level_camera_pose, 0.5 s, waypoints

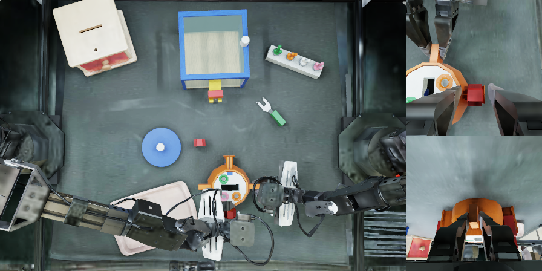R 141 823 -95, -65 76 7, -11 0 -99, 12. L 74 783 -159, 59 81 1, 1 0 -100, 32. Camera 870, 0 100 5, 100 0 0
R535706226435576507489500401012 L518696210559581501501500400032

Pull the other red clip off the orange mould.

R535706226435576507489500401000 L518696210559580500501500400000
